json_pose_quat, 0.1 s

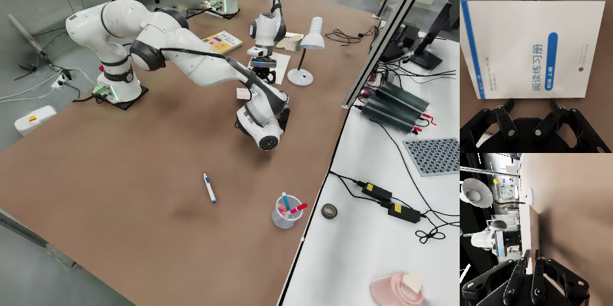R 621 -300 77, -38 87 -33, 13 -30 -95, 19. L 545 -142 2, 16 -35 -92, -91 -42 0, 88. Camera 861 -1163 862, -24 54 -80, 88 47 6
{"right": {"position": [0.621, -0.300, 0.077], "rotation": [0.568, -0.797, -0.167, 0.119], "gripper": 0.019}, "left": {"position": [0.545, -0.142, 0.002], "rotation": [0.106, 0.828, -0.527, 0.163], "gripper": 0.088}}

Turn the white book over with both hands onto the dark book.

{"right": {"position": [0.613, -0.288, 0.083], "rotation": [0.607, -0.764, -0.170, 0.137]}, "left": {"position": [0.548, -0.149, 0.009], "rotation": [0.114, 0.828, -0.521, 0.174]}}
